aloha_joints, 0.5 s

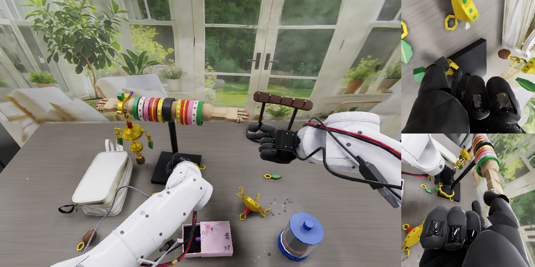R joints -53 -30 45 -108 110 35 -37, 519 -144 293, 60 79 10, -20 4 98, 21, tips -16 -137 204, -5 -158 197, -10 -117 108, 4 -115 106, 15 -113 97. L joints 65 -90 -48 -66 112 17 -52, 530 67 42, -4 15 -99, 98 21 -1, 17, tips -10 144 196, -2 156 182, -8 129 111, 4 125 96, 20 119 86. Camera 87 -21 690, 73 2 -68, 2 -100 -1
[1.133, -1.575, -0.843, -1.159, 1.949, 0.298, -0.910, 0.18, -0.010, 0.144, 0.196, -0.002, 0.156, 0.182, -0.008, 0.129, 0.111, 0.004, 0.125, 0.096, 0.020, 0.119, 0.086, -0.933, -0.532, 0.782, -1.885, 1.920, 0.607, -0.645, 0.22, -0.016, -0.137, 0.204, -0.005, -0.158, 0.197, -0.010, -0.117, 0.108, 0.004, -0.115, 0.106, 0.015, -0.113, 0.097]

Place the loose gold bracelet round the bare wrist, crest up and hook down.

[1.134, -1.583, -0.845, -1.121, 1.942, 0.311, -0.880, 0.00, -0.011, 0.144, 0.196, -0.002, 0.156, 0.182, -0.008, 0.129, 0.111, 0.004, 0.125, 0.097, 0.020, 0.119, 0.086, -0.933, -0.532, 0.782, -1.885, 1.920, 0.607, -0.645, 0.25, -0.016, -0.138, 0.204, -0.005, -0.157, 0.197, -0.010, -0.117, 0.108, 0.004, -0.115, 0.106, 0.015, -0.113, 0.096]
